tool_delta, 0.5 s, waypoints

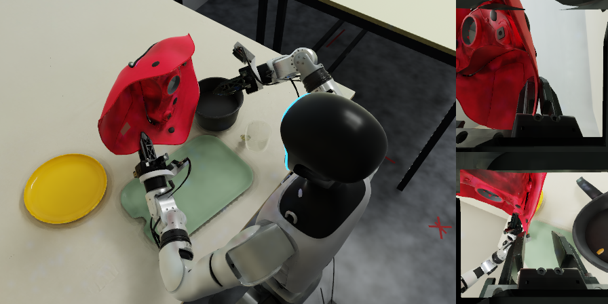R -20 704 681, -94 28 -21, 8 76 65, 40. L -196 738 568, -30 -36 88, -53 83 15, 7. Camera 893, 0 81 58, 100 0 0

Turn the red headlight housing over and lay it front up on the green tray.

R501491511502500515501 L494491517524485512493
